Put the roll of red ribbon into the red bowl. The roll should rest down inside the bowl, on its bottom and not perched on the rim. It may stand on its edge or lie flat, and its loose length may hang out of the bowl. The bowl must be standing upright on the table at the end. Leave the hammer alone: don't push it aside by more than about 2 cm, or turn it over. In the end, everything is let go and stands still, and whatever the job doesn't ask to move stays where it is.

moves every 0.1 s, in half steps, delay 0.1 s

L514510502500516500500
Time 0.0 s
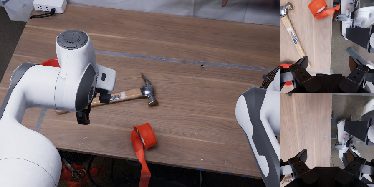C559 R589732354497600500485499401085e572648237 L465733373498600500486500401085e448648256

L529518504500530500500
L553534506500540500500
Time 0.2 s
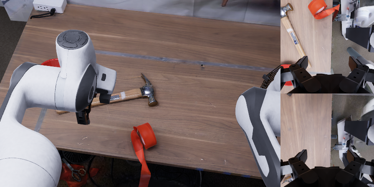C559 R589732354497600500485499401085e572648237 L465733373498600500483500402085e448648256

L570550510498544500500
L560552507498536500500
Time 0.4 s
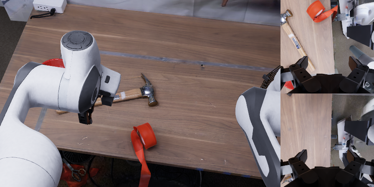C559 R589732354497600500485499401085e572648237 L470734374499600502470501405085e446647258

L566558508496534501500
L570560510496534501500
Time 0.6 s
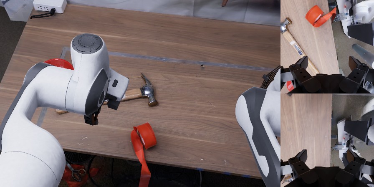C559 R589732354497600500485499401085e572648237 L474736374499600502464501407085e446646260

L568556510496532499500
L576560509496534499500
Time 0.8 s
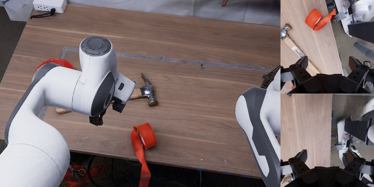C559 R589732354497600500485499401085e572648237 L478740375498600502456501410085e445645263

L582562510496536499500
L576558509496532499500
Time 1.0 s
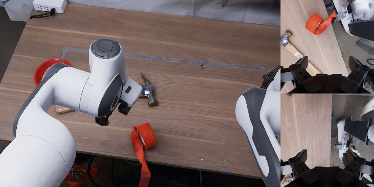C559 R589732354497600500485499401085e572648237 L483743376498600502448501415085e446644267

L580562508496534499500
L580564508493534497500
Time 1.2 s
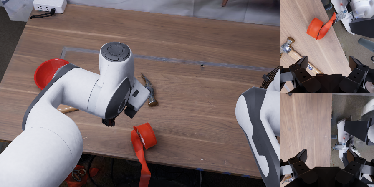C559 R589732354497600500485499401085e572648237 L489747377498600502441501420085e447642271

L574560509493532497500
L574566511493534497500
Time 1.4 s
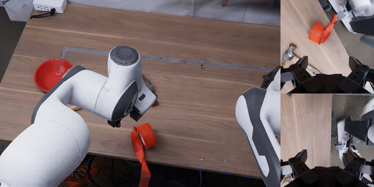C559 R589732354497600500485499401085e572648237 L494751377498600502434500425085e448641275

L573572513495534497500
L569570512495532497500
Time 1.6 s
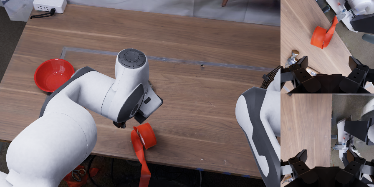C559 R589732354497600500485499401085e572648237 L498755377498600502427500431085e450640280

L558572510494530499500
L546566507494528499500
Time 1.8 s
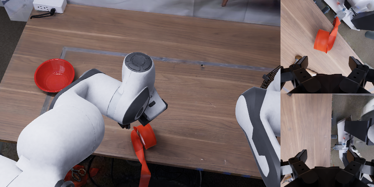C559 R589732354497600500485499401085e572648237 L502759378499600502422501438085e452640285

L537560507494524499500
L529552506496522499500
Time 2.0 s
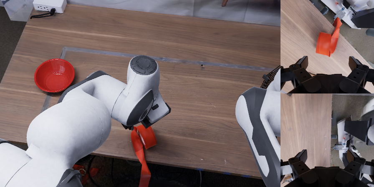C559 R589732354497600500485499401085e572648237 L506765378499600501417500445085e455639291

L525542504496518499500
L521534503498518498500
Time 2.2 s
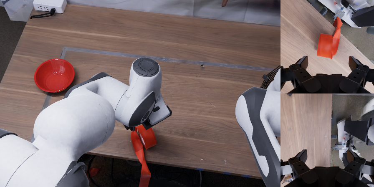C559 R589732354497600500485499401085e572648237 L506767379499600501415500448085e456639293

L517530504498518498500
L515528504498518498500
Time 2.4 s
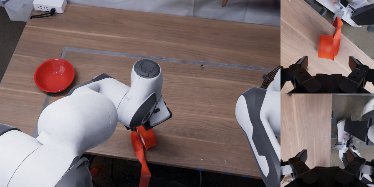C559 R589732354497600500485499401085e572648237 L507769379499600501413500451085e457640295

L512530502498518498500
L512532502498518498500
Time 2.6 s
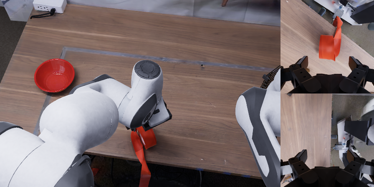C559 R589732354497600500485499401085e572648237 L508770379499600501410500455085e457640296

L512530500498516498500
L510526499498510498500
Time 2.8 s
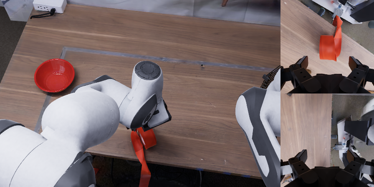C559 R589732354497600500485499401085e572648237 L508771379499600501408500460085e458640297

L508520499498506500500
L506516499
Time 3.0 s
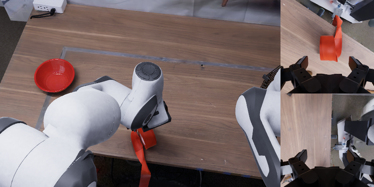C559 R589732354497600500485499401085e572648237 L508772379499600501408500462085e458640298

L506512499
L506512501
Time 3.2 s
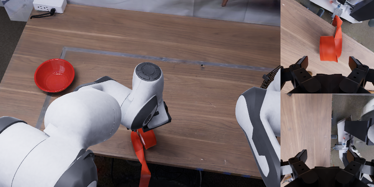C559 R589732354497600500485499401085e572648237 L508773379499600501408500462085e459640298

L506512501
L504510501
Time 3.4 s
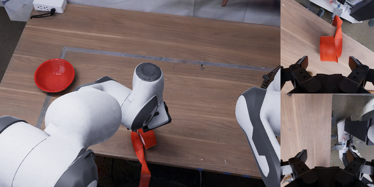C559 R589732354497600500485499401085e572648237 L509773379499600501407500462085e459640299

L504506501
hold
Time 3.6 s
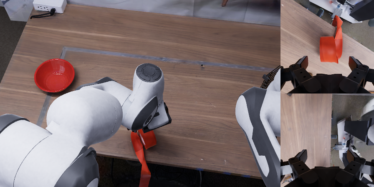C559 R589732354497600500485499401085e572648237 L509774379499600500407500463085e459640300

hold
L502496500
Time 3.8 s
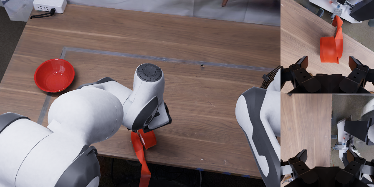C559 R589732354497600500485499401085e572648237 L509774379499600500407499463085e460640300

hold
hold
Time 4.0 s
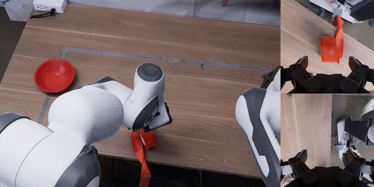C559 R589732354497600500485499401085e572648237 L509774379499600500407500463085e460640300

hold
L498498498
L498498498
L498498498
L498498498
L498498498
L498498498
L498498498
L498498498
L498498498
L498498498
L498498498
L496522499498496500500
L494544499498492500500
L494566499500492500500
L496578501500494498500
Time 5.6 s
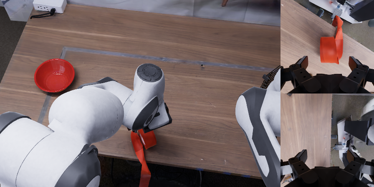C559 R589732354497600500485499401085e572648237 L509776379499600500407499462085e460640301

L498580502
L501570504
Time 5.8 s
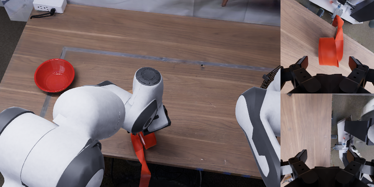C559 R589732354497600500485499401085e572648237 L508782378500600499408499461085e462641305

L503554506
L503544508
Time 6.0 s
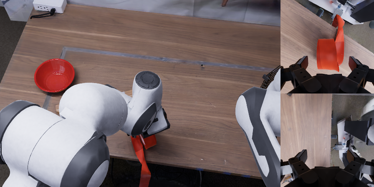C559 R589732354497600500485499401085e572648237 L508786378500600499408499461085e464642309

L503536508
L503532508
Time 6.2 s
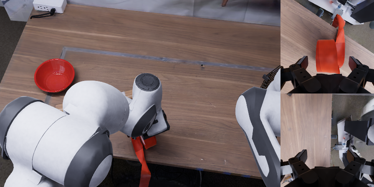C559 R589732354497600500485499401085e572648237 L508788378500600499408499461085e465642310

L501532508
L501534508
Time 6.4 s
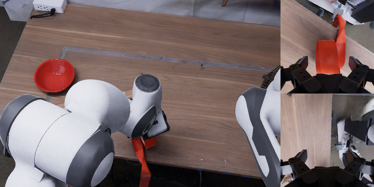C559 R589732354497600500485499401085e572648237 L508789378500600499408499461085e465643311

L501534508
L501530508
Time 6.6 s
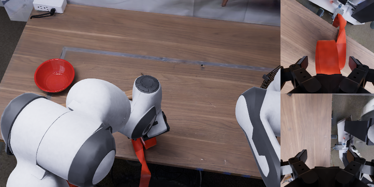C559 R589732354497600500485499401085e572648237 L508790378500600499408500461085e466643312

L501524508502498502460
L501518508502498502460
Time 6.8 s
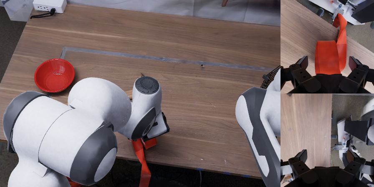C559 R589732354497600500485499401085e572648237 L508791378500600498408499461084e466644314

L501514510504498501460
L502512512504500501460
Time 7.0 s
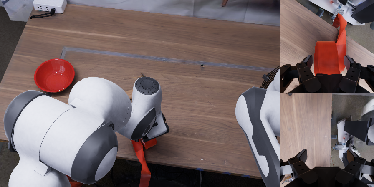C559 R589732354497600500485499401085e572648237 L508792378500600498408499460059e467644314

L501512510504500501460
L499512508502500502460
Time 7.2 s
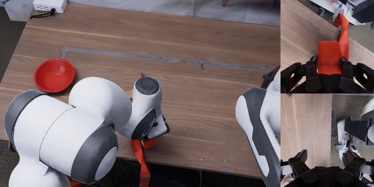C559 R589732354497600500485499401085e572648237 L509792378500600499408500460031e467644314

L499512506502500500469
L499510506500500500469
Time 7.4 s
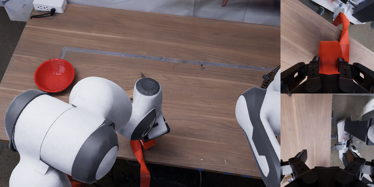C559 R589732354497600500485499401085e572648237 L509792378500600500408500460031e467644314

L499508504500500500469
L499508504
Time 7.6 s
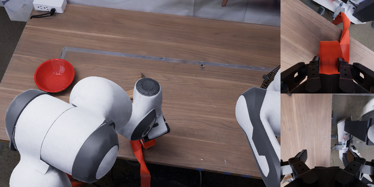C559 R589732354497600500485499401085e572648237 L509792379500600500408500460031e467644315

L499508504
L499508504
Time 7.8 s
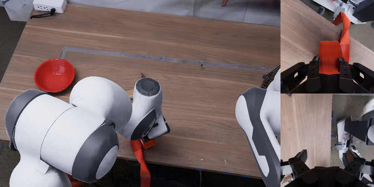C559 R589732354497600500485499401085e572648237 L509792379500600500408500460031e467644315

L499508504
L499508504
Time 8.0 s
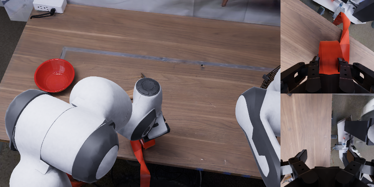C559 R589732354497600500485499401085e572648237 L509792379500600500408500460031e467644315

L499508504
L499508504
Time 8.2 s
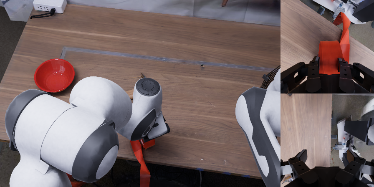C559 R589732354497600500485499401085e572648237 L509792379500600500408500460031e467644315

L499508504
L499508504
L499508504
L499508504
L499508504
L497486505
L495464505
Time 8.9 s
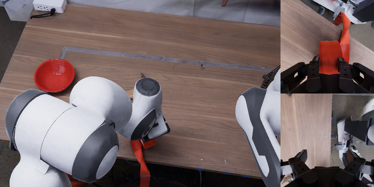C559 R589732354497600500485499401085e572648237 L509792379500600500408500460031e467644315

L487424510
L479384511
